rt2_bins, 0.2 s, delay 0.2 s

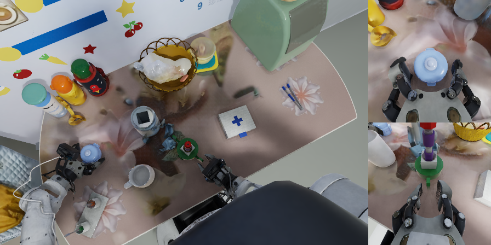R 237 -121 55, 87 26 -43, 29 -96 1, 35. L 508 231 21, 43 -73 -53, -86 -52 2, 103. Camera 213 -20 914, 22 -14 -97, -54 -84 0

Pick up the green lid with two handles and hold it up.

0 131 129 126 128 128 128 183 128 128 128 128 128 128 35
